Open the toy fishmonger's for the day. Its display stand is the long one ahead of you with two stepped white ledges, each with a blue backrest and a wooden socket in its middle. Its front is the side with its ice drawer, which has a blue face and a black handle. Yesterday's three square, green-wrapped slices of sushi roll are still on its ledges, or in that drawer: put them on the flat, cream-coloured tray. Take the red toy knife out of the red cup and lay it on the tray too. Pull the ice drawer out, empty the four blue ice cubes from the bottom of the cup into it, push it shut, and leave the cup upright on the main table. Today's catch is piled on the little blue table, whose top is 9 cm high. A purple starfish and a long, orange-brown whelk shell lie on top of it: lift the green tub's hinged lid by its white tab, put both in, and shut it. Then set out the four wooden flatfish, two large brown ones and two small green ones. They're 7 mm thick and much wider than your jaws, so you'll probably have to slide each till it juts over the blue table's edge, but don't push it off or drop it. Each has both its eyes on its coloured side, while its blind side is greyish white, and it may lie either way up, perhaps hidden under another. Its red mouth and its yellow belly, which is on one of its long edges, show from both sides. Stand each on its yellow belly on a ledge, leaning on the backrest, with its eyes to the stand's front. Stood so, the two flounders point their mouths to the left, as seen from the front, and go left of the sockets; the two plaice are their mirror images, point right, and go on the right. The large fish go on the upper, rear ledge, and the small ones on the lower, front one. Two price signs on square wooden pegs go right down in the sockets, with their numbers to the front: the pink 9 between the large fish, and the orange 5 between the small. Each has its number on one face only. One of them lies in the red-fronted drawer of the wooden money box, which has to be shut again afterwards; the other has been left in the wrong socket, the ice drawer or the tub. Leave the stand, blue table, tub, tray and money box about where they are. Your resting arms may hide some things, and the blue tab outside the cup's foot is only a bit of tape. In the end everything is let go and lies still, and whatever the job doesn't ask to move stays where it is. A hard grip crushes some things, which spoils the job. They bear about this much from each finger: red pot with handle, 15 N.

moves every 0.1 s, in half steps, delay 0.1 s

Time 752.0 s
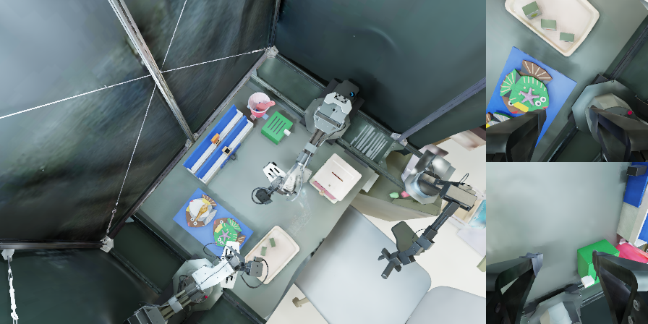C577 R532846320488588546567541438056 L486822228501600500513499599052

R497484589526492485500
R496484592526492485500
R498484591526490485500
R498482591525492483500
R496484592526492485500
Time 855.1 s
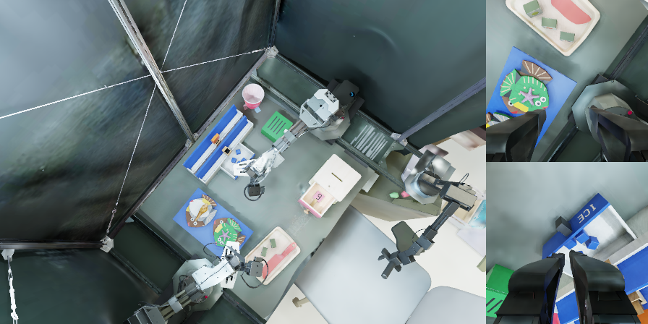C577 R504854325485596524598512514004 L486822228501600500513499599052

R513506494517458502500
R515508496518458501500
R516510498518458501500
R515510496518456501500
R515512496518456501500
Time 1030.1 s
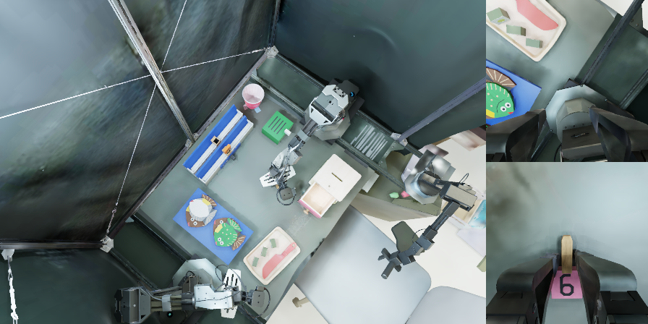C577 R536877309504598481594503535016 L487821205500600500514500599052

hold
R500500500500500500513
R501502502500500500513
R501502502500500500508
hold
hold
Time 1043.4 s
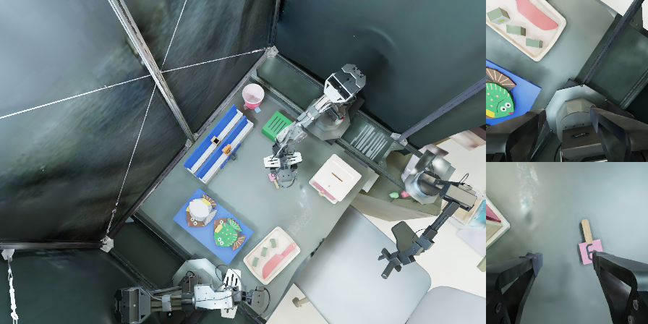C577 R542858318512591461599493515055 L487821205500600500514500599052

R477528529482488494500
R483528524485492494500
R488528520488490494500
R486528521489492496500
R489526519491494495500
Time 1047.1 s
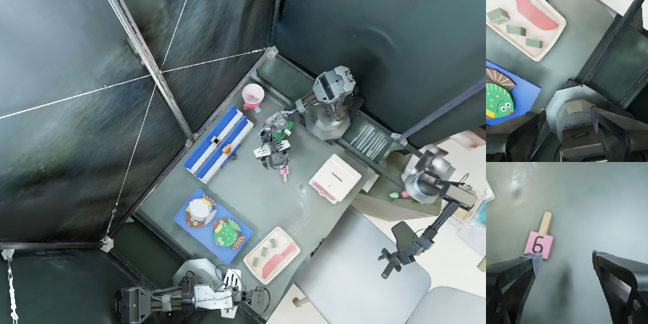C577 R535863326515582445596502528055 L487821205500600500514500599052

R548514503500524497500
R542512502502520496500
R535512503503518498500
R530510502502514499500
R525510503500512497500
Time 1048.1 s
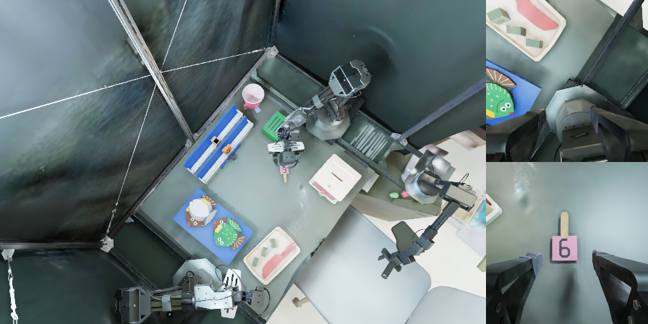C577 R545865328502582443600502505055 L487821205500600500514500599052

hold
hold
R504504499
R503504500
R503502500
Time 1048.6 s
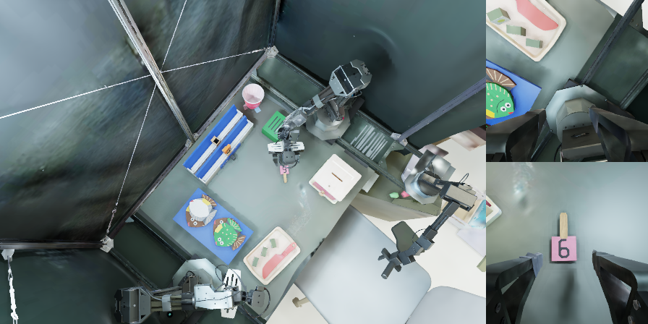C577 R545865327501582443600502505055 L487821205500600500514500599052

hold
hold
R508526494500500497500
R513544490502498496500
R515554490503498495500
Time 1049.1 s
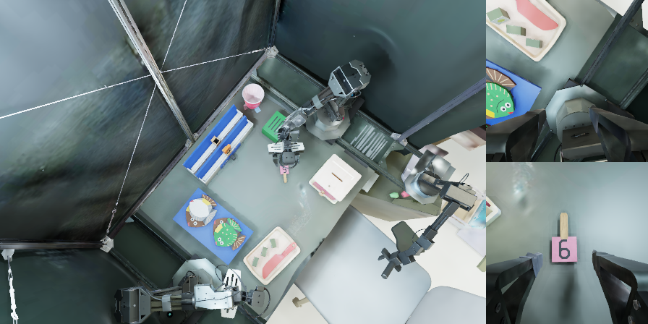C577 R545867327502582443600501505055 L487821205500600500514500599052

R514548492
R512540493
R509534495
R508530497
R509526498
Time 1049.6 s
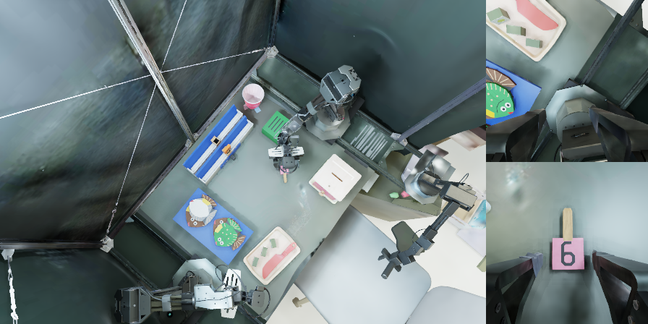C577 R546874325503582444600500506055 L487821205500600500514500599052

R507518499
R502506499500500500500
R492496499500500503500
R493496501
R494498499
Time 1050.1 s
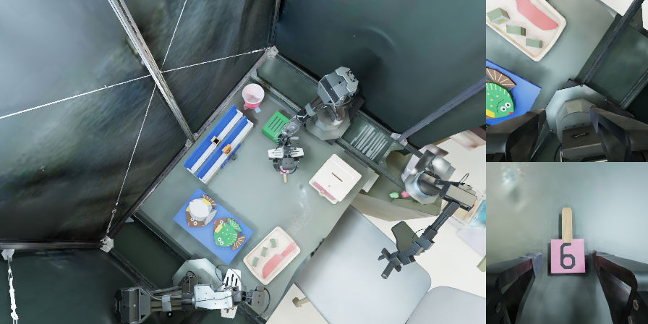C577 R546876324502582443600500505055 L487821205500600500514500599052

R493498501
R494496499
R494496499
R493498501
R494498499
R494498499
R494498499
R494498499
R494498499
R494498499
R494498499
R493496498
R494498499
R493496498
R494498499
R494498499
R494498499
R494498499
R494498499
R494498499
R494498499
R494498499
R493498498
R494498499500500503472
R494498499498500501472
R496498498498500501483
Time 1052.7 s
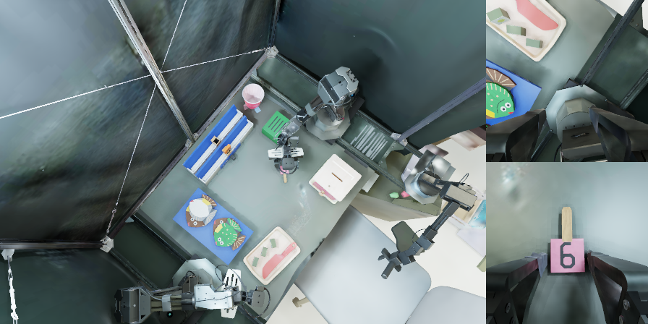C577 R546876324502582443600500505041 L487821205500600500514500599052

R497498500500500500491
R494498499501498502491
R494498499498498501491
R494498499
R494498499
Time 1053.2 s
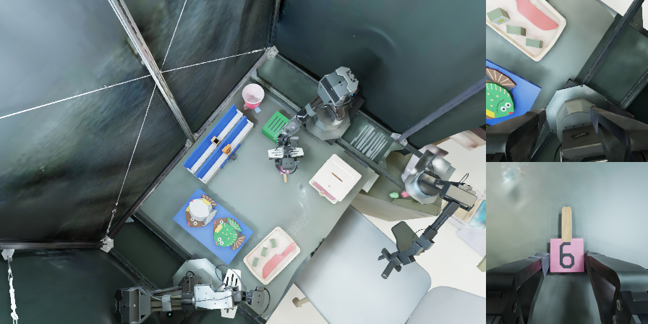C577 R546876324503582443600501505038 L487821205500600500514500599052

hold
R494498499
R496500501
R496500501
R496500501
R496498501
R496500501
R496500501
R496500501
R496500501
R496500501
R496500501
R496500501
R496500501
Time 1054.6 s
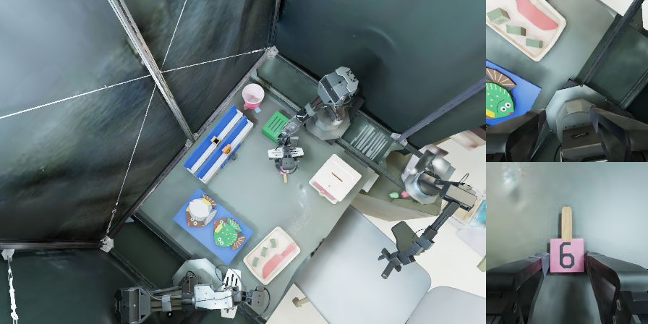C577 R546876324503582443600501506038 L487821205500600500514500599052

hold
hold
hold
R497466492
R493434491498500501490
R489404493501496507490
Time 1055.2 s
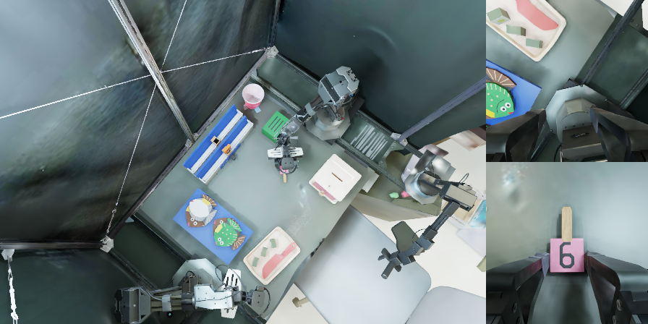C577 R545873324503582443600500504038 L487821205500600500514500599052

R488398501505494509490
R471392508517490515490
R457388513525484519490
R444404519532480521490
R436422522537480522490
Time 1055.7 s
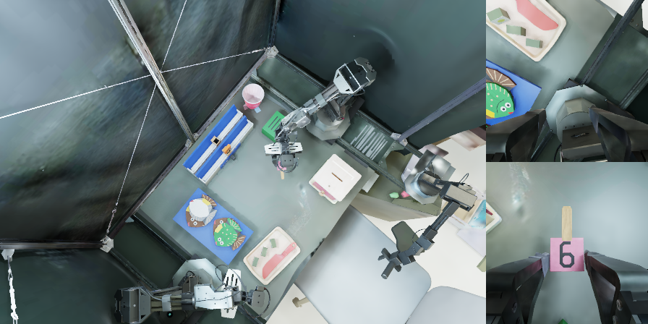C577 R539852325500587451599506510038 L487821205500600500514500599052

R431434522537482522490
R429438520537482522490
R431442519536482523490
R429446520536484523490
R430448517537484524490
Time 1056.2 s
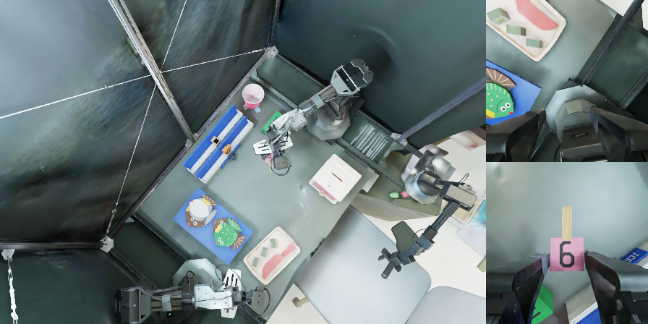C577 R525838331492597477595515526038 L487821205500600500514500599052

R428450519537482524490
R431454519537482524490
R428454519535482526490
R430458517534482524490
R428458519536482523490
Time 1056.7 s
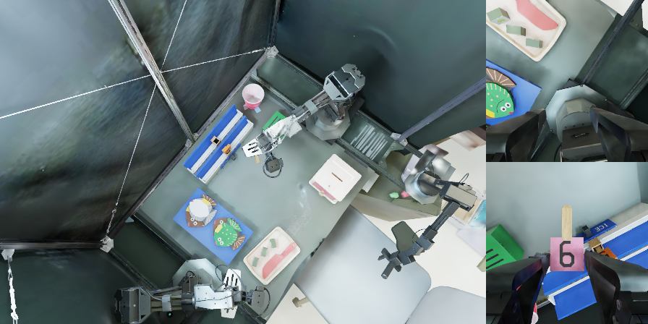C577 R510830337478597503588519543038 L487821205500600500514500599052

R428460519537482524490
R428462519537482524490
R428464516535482526490
R428466516535480526490
R428468516537480527490
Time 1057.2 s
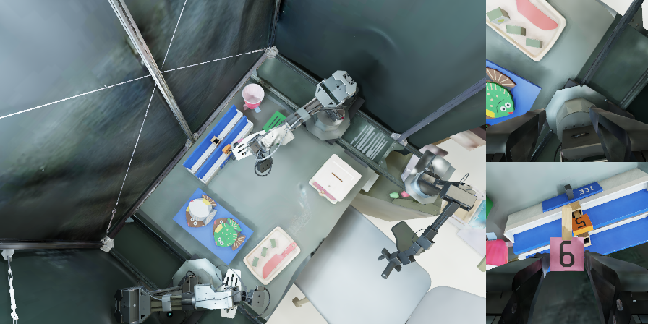C577 R495825342462589525579517559038 L487821205500600500514500599052

R426468515537480527490
R427478517537480524490
R426484520537482524490
R429498523537482524490
R435510524535484521490
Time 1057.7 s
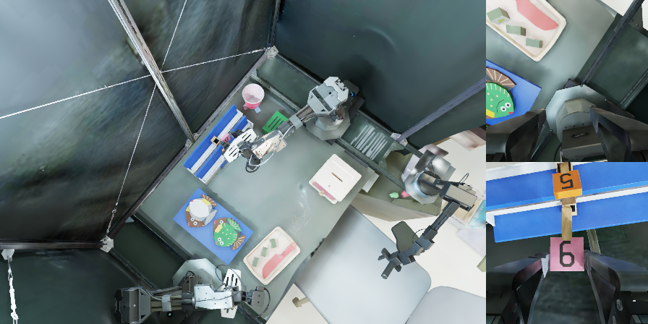C577 R480823347445573542568510573038 L487821205500600500514500599052

R453514524527488515490
R470522516519492511490
R480522510512494509490
R487524506508494507490
R490520503507494505490
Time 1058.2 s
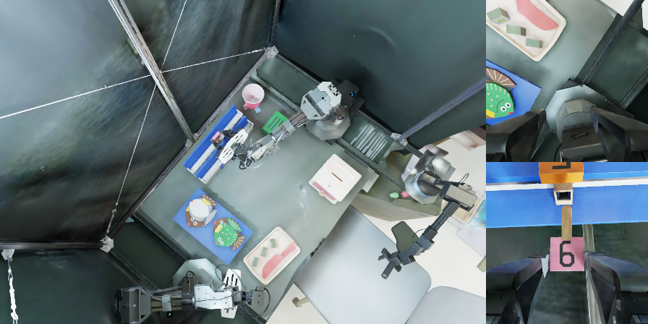C577 R471829350437561548563504578038 L487821205500600500514500599052

R491516505507496505490
R492512503507496505490
R492508506505498503490
R494510505505496503490
R498508504504498502490
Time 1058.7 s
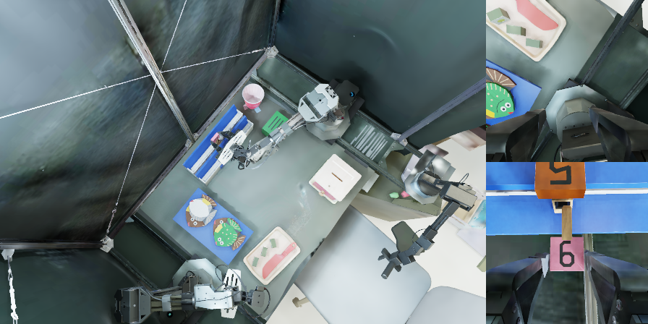C577 R470834351435559549561502579038 L487821205500600500514500599052

R501504504
R502502503
R502496503
R501496502
R501496502
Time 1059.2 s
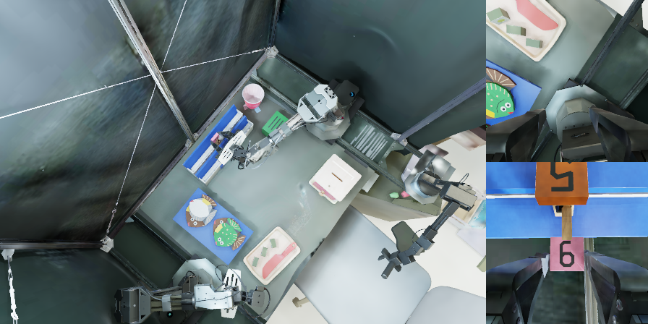C577 R470835351435558549561501579038 L487821205500600500514500599052

R501496502
R501496502
R501496502
hold
R500496500
R500496500
R500496500
R501496502
R501494502
R500496500
R501496502
R501496502
R500496500
R500496500
R501494502
R501496502
R501496502
R502496499
R501494502
R503496500
R502494499
R500496503
R499498508
R499498508
R499496508
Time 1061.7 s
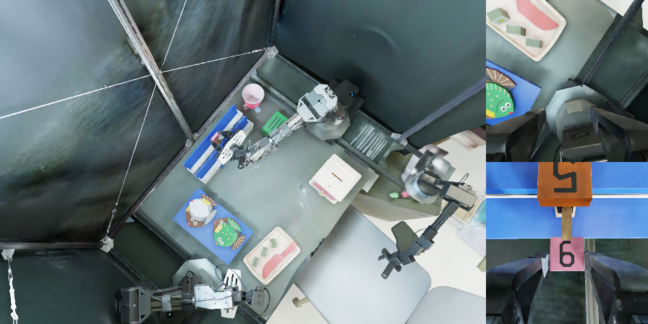C577 R469836352435558549561501579038 L487821205500600500514500599052

R499494506
R500492503
R500492500
R500490500
R500492500
R498490501
R500492500
R500490500
R500492500
R500490503
R500492500
R498490501
R499490498
R499490498
R500490503
R500490500
R498490501
R498490501
R500490500
R499490498
R498490501
R500490500
R500490500
R498490501
R499490498
R500496500
R500504500500498500490
R498508501
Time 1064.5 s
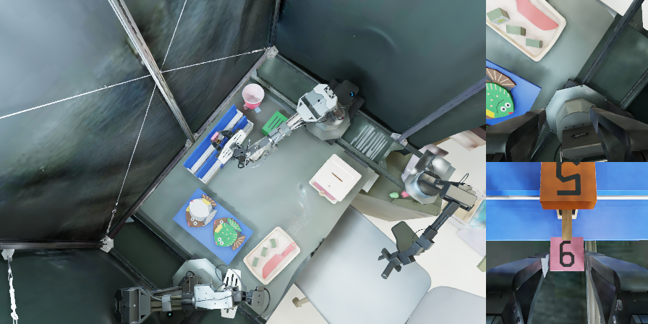C577 R469837353435558549561501579038 L487821205500600500514500599052

R500508500
R500512500
R500516500
R500516500
R500518500
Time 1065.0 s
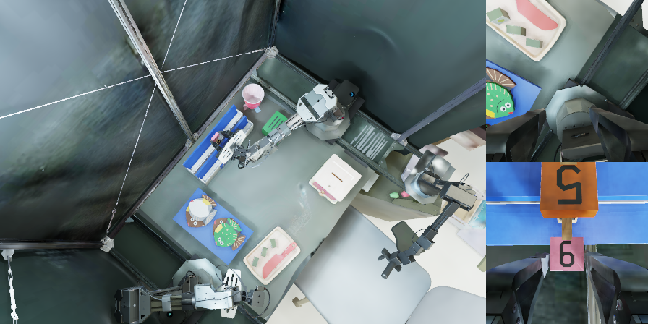C577 R469838353435558549561501579038 L487821205500600500514500599052

R500516500
R500516500
R500518500
R500518500
R500520500
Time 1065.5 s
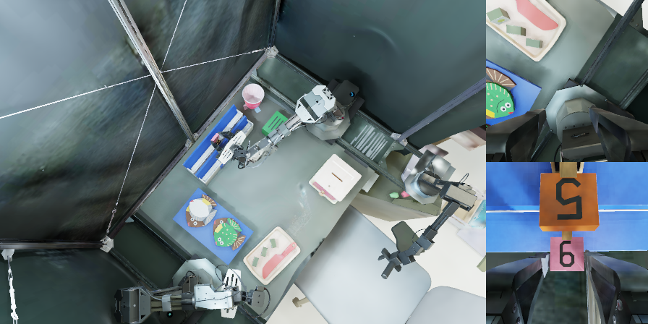C577 R469841353435558549561502579038 L487821205500600500514500599052

R503524500
R500500500500500500490
R500500500
hold
hold
R499502498500500500514 L495512527499486498500
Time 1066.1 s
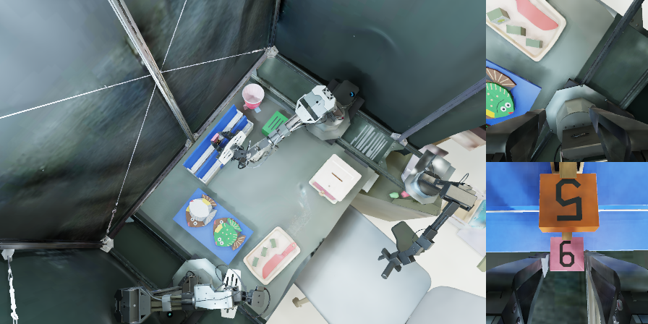C577 R469841353434557549561502579038 L487821205500600500514500599052

L489524554496474498500
L489526554496472498500
R499500498500500500505 L488528556496470501494
L487532558494472502494
L486530554494474502500
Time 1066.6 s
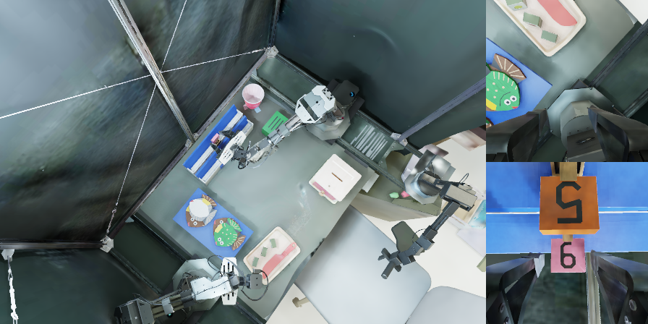C577 R469841353435558549561502579052 L486826215501600498497502600049

R507470489498498501500 L485528552496474501500
R517444479 L487528551494474499500
R521422471497498505500 L485528555494472499500
R527424463502496503500 L483530562493468498495
R534436466510494500500 L484532566495466497495
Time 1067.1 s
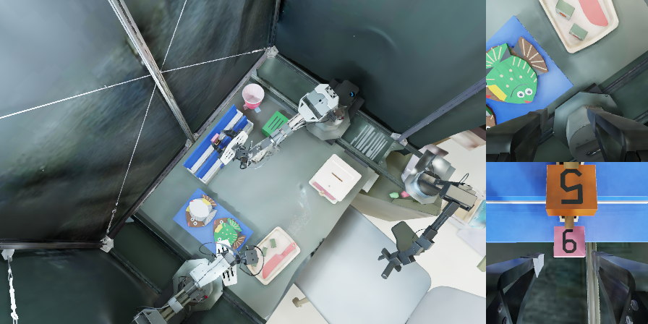C577 R472835351435558550561500579053 L483832228502600495476505597046

R529452472512494499500 L486528554496472498500
R524468479512494499500 L488524556498474497500
R520482484515494496500 L490522564498474497500
R517488486512496496500 L490516561499474496500
R520492487513494494500 L490516564499472496500
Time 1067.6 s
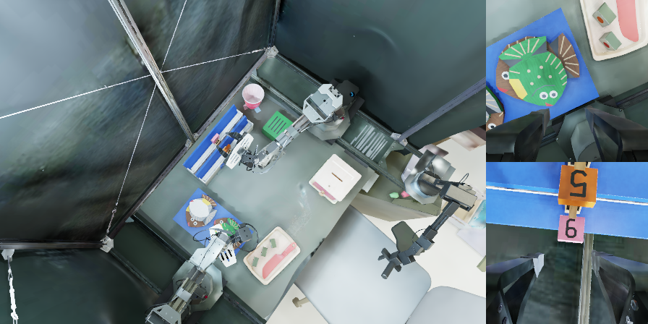C577 R477830348436555553558490581053 L479838241504600493455508589043

R522498485518494494500 L489520570499468496500
R520500487516494495500 L490516561500472497500
R529502482524492489500 L490516564500472497500
R538504480532490485500 L490520569499470496500
R538504480529492488500 L489516560500472497500
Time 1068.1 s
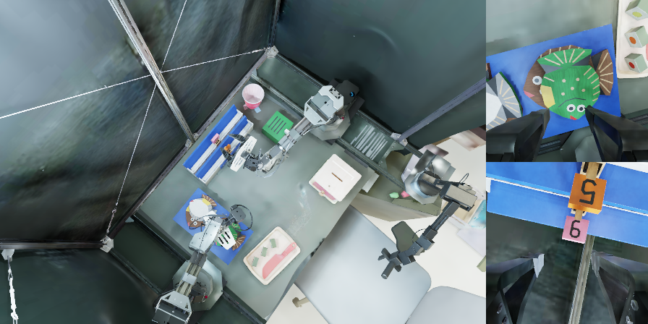C577 R482830346437552558555477580053 L477843254506599491437511577043

R543500477533490487500 L491508530500484497500
R547498478538490483500 L497502505500496500500
R553498474542488482500 L500496500
R555498469544488481500 L500494500
R556498471544488481500 L502496499
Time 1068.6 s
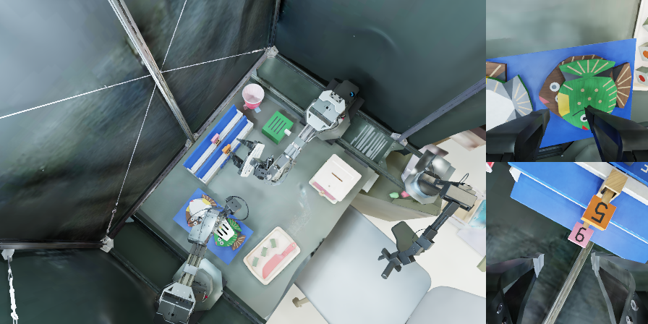C577 R491829341439543566545451574053 L475846259507599491431512571043

R556496474544488481500 L501494502
R556498474544488481500 L500496500
R555496472545488483500 L501496502
R556496471545488483500 L503496500
R557496473545488483500 L503494500
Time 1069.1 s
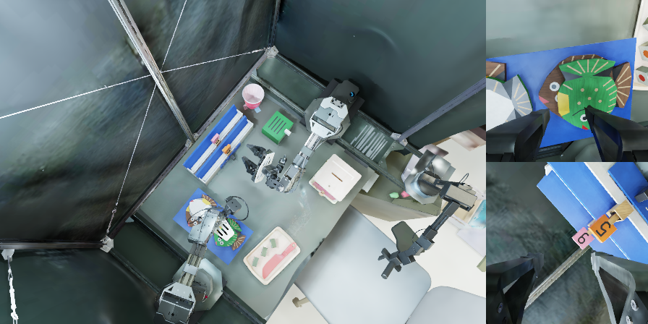C577 R502828336438530572531425558053 L475846259507599490431512571043

R557496473544488481500 L501496502
R557496473545488480500 L501494502
R556496474545488483500 L501496502
R556496474545488483500 L503494500
R553496476543488484500 L503494500
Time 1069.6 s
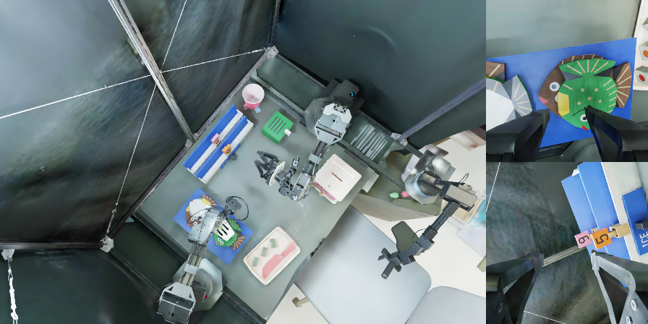C577 R514827330435516574515407533053 L475846259507599490431512571043

R548496477539490485500 L501494502
R539498482533492487500 L500494500
R532498485527494489500 L501494502
R527500489524494491500 L501494502
R524500491521494491500 L501494502
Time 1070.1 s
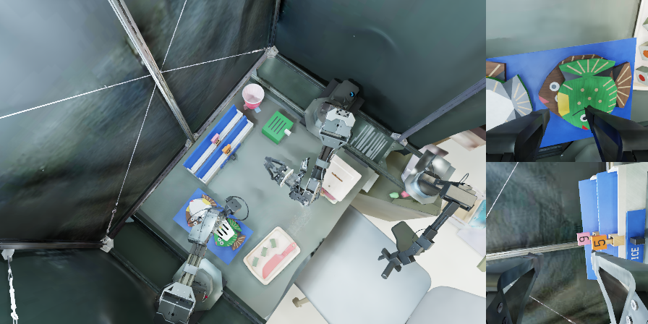C577 R522826326432506573504401512053 L475846259507599490431512571043

R523500490519494492500 L503494500
R521500491518496494500 L503496500
R519500492516496495500 L501494502
R512498496510496497500 L501494502
R505496496503498498500 L501494502
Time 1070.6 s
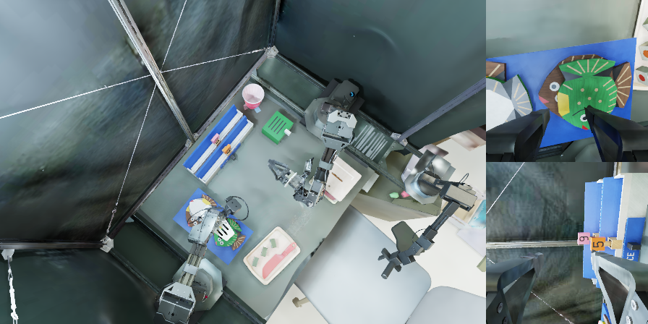C577 R525826324430503572499400503053 L475846259507599490431512571043

R502496499 L503494500
R503496498 L501494502
R503496498 L501496502
R502496499 L501494502
R503496500 L503494500
R504496499 L503494500
R503496498 L501494502
R503496498 L501494502
R503496498 L501494502
R504496499 L503494500
R503496500 L503496500
R502496499 L503494500
R502496499 L501494502
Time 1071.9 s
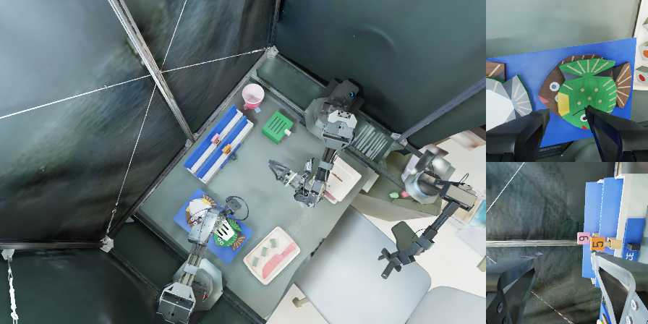C577 R525826324430502572498400502053 L475846259507599490431512571043

R503496500 L501494502
R502496499 L501494502
R502496499 L500494500
R504496499 L501494502
R502496499 L501496502
R503496498 L503496500
R503496498 L501496502
R503496498 L501496502
R504496499 L500494500
R503496500 L503494500
R502496499 L503494500
R502496499 L501494502
L504506499
R502496499 L507522499
L506534498
R502496499 L505538493500498500500
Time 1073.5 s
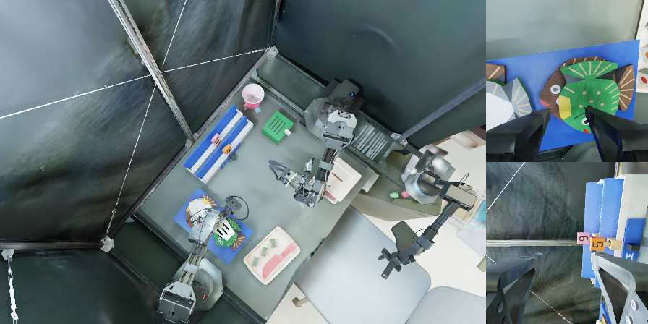C577 R525826324430502572498400501053 L475847259507599491430512571043

L502538493
L501538492500498500500
L501524492
L502516493
L513508484
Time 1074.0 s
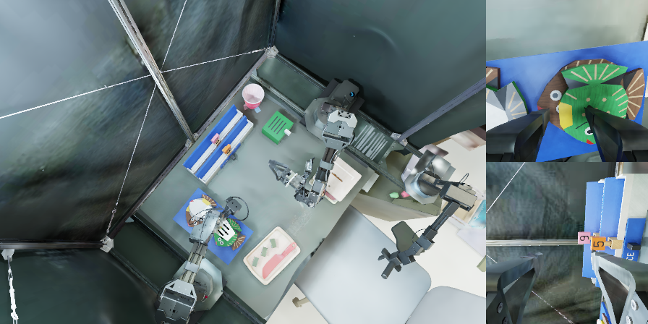C577 R525825324430502571498400501053 L475852259508599492430511570043

L523502471
L533496464
L539494456
L537498456
L533504458
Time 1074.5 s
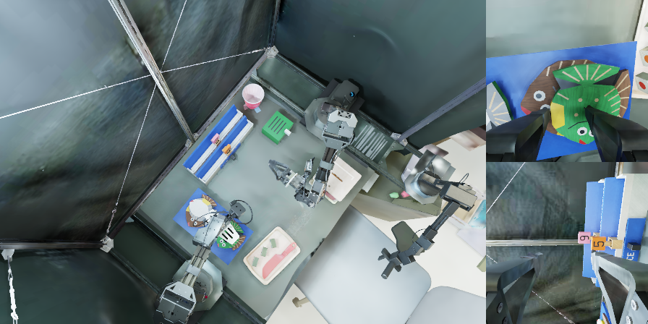C577 R525825324430502571498400502053 L479852255507599492429511569042

L523506471
L522504473
L522502473
L522500470
L517500476
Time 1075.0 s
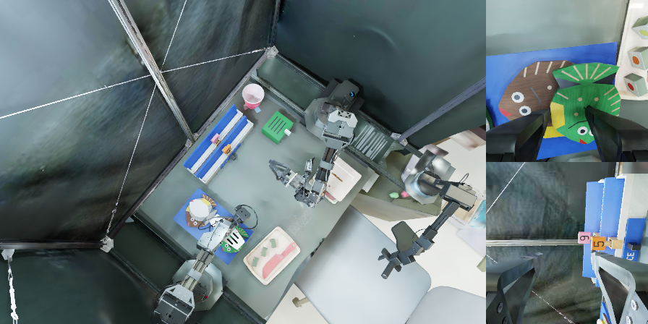C577 R525825324430502571498400502053 L484852250507599492429510569042

L514500479
L511498479
L514500476
L514502476
L515504478
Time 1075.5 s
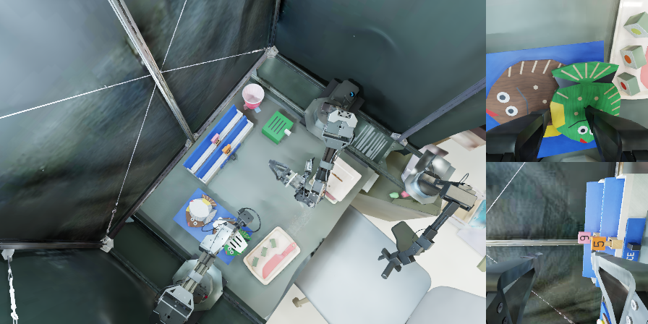C577 R525825324430502571498400502053 L487852248507599492429511569042

L509504483
L506504485
L503502488
L506500488
L503500488
L500500500500500500500
L500500500
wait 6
L501466502502500499500
L501434504504500499500
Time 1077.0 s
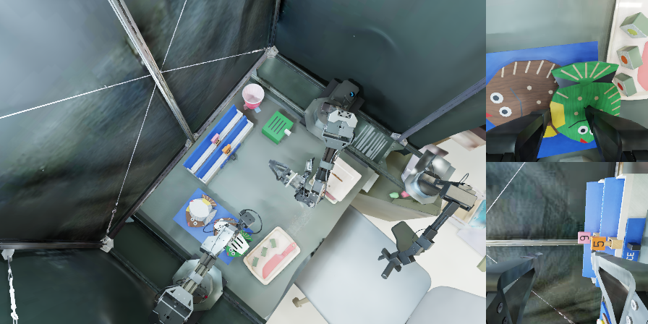C577 R525825324430502571498400502053 L488852247507599492429511569042

L506418501518506504504
L508416494530510509500
L510440484537516514506
L507462479538518516505
L505474481541518516505
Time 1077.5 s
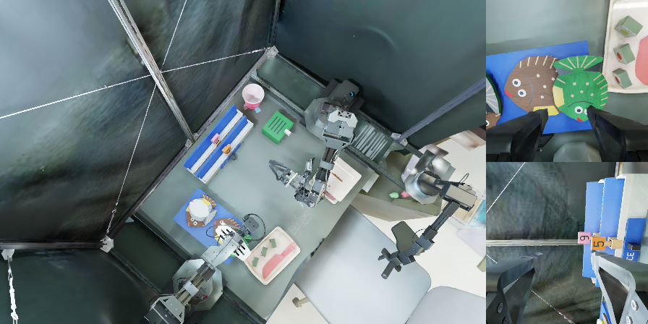C577 R525825324430502571498400502053 L488840245500600504431497572047

L502482480542518518500
L504486482542518518505
L503490485540518519500
L503494488540518519500
L503498488540518522500
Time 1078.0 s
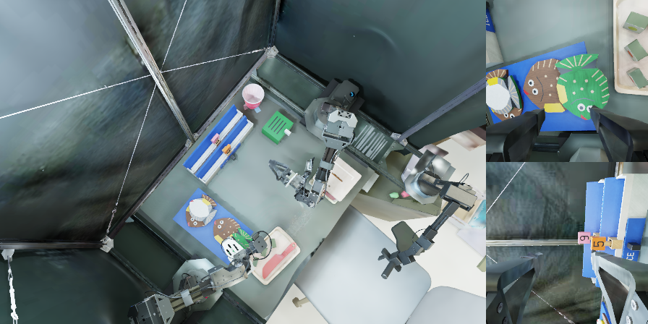C577 R525825324430502571498400502053 L490836241488592537444463574055

L504498486542516521505
L504498486543518519505
L506496488543518519500
L506496488543518519500
L506498488543516519500
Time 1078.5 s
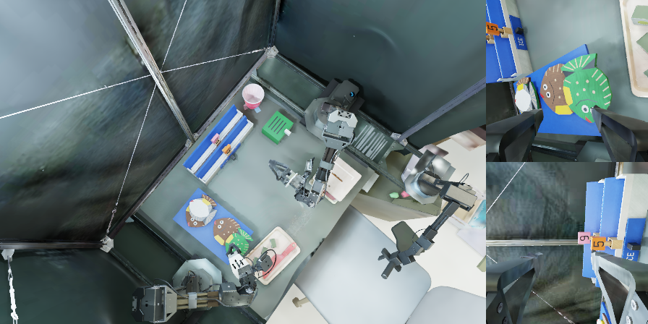C577 R525825324430502571498400501053 L492836238483575564460435565059

L506500488544516517500
L504500486544516517500
L506500485544518517500
L506502485545518518500
L506504485544518517500
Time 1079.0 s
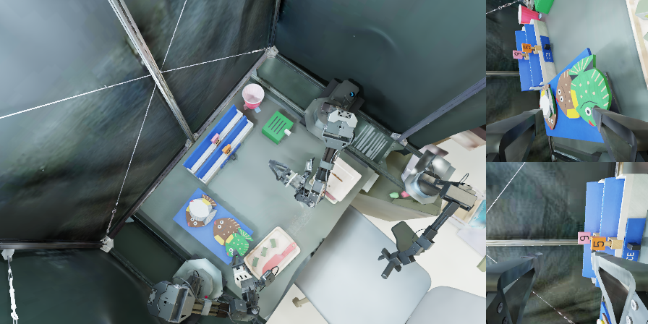C577 R525825324430502571498400501053 L494837234483549585476414545059

L506508485544516517500
L506508485544516517500
L506514485542518518500
L506518482542518518500
L506520485536514513500
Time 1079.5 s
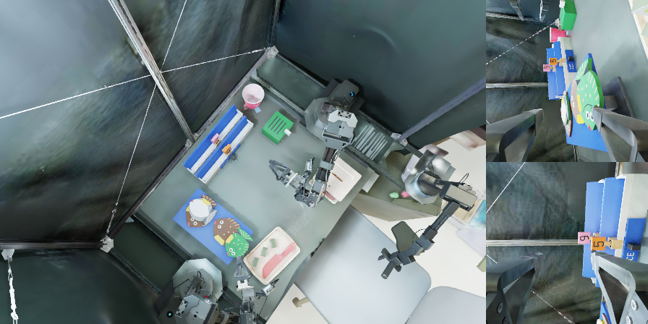C577 R525825324430502571498400501053 L496841230489519598493402519059

L504518489526510507500
L502516493519508505500
L501512494514506504500
L501510494512506503500
L503508495510506500500
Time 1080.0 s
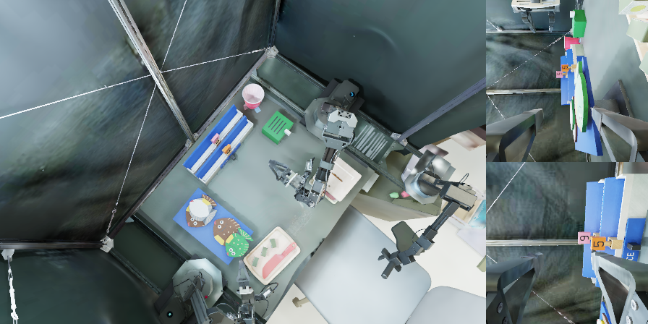C577 R525825324430502571498400501053 L497846228494503600501400503059

L503508495510506500500
L503504495507504499500
L503502495
L502500496499500496500
L500498497498500494500
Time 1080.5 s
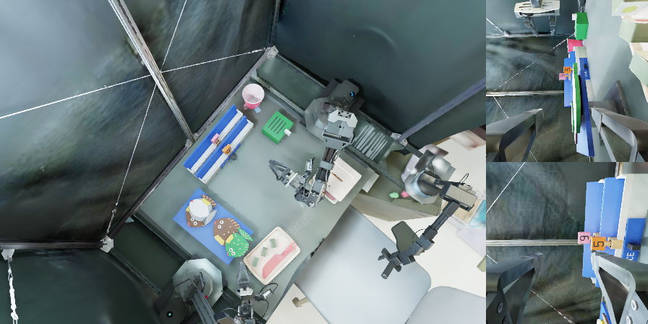C577 R525825324430502571498400501053 L498848227496499600503400499059

L499496498
L499494498
L499492498
L499492498
L499492498
L499492498
L499492498
L499492498
L499492498
L500492500
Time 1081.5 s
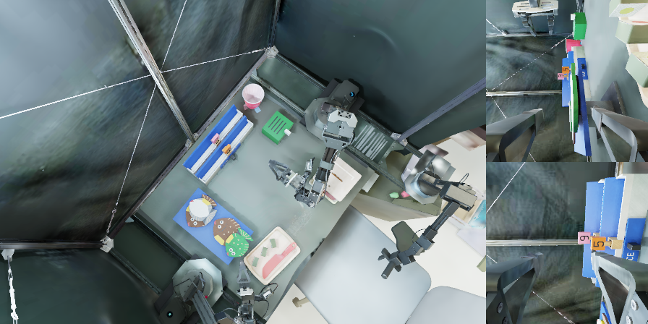C577 R525825324430502571498400501053 L498849227496500600502400500059

L500494500
L498494501
L498496501
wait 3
L494504518503500500500
L489510531502500503500
L489512529
